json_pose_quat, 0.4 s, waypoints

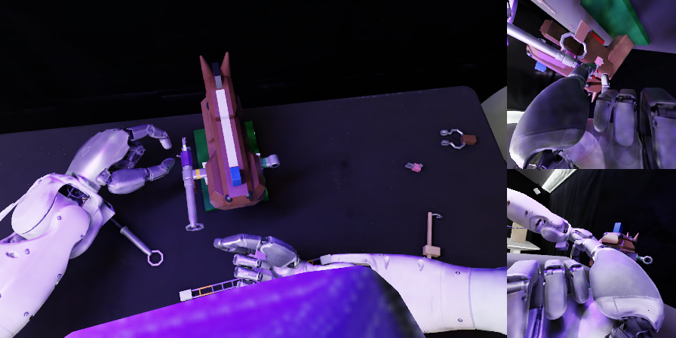R 359 38 146, 29 68 67, 4 -71 70, 0, tips -41 -88 187, -40 -96 192, -27 -77 97, -7 -80 92, 12 -87 82. L 529 117 140, 16 -81 -56, 99 12 11, 19, tips -45 77 188, -43 109 193, -27 81 96, -7 82 90, 12 88 79. Camera 173 13 798, 42 -6 -91, -13 -99 0
{"right": {"position": [0.359, 0.038, 0.146], "rotation": [0.035, 0.142, 0.380, 0.913], "gripper": 0.000, "thumb": [-0.041, -0.088, 0.187], "index": [-0.040, -0.096, 0.192], "middle": [-0.027, -0.077, 0.097], "ring": [-0.007, -0.080, 0.092], "little": [0.012, -0.087, 0.082]}, "left": {"position": [0.529, 0.117, 0.140], "rotation": [0.382, 0.607, 0.642, -0.272], "gripper": 0.019, "thumb": [-0.045, 0.077, 0.188], "index": [-0.043, 0.109, 0.193], "middle": [-0.027, 0.081, 0.096], "ring": [-0.007, 0.082, 0.090], "little": [0.012, 0.088, 0.079]}}

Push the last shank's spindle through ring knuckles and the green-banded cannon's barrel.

{"right": {"position": [0.380, -0.040, 0.131], "rotation": [-0.009, 0.003, 0.542, 0.840], "thumb": [-0.041, -0.088, 0.188], "index": [-0.040, -0.095, 0.192]}, "left": {"position": [0.529, 0.116, 0.140], "rotation": [0.382, 0.607, 0.641, -0.272], "gripper": 0.022, "index": [-0.043, 0.109, 0.192]}}
